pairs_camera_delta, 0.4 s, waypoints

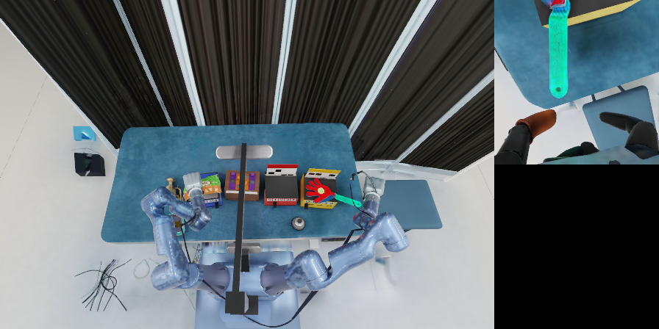R 554 132 1254, 2 46 89, 33 -84 43, 45, tips 2 97 118, -9 135 137, -13 79 74, -29 84 66, -47 88 59. L -234 113 1346, 26 38 89, -31 -84 45, 58, tips 0 92 125, 14 144 136, 23 76 91, 36 81 75, 55 88 71. Camera 1383, -2 -46 -89

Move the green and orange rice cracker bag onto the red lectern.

R: rotation rx=-0.1 ry=-0.1 rz=+0.0 grip=+7 thumb thumb_x=+0 thumb_y=+0 thumb_z=+0 index index_x=+0 index_y=+0 index_z=+0 | L: position x=+0 y=+0 z=+0 rotation rx=-0.1 ry=+0.0 rz=+0.0 grip=-58 thumb thumb_x=-1 thumb_y=+4 thumb_z=-4 index index_x=+0 index_y=-4 index_z=+0
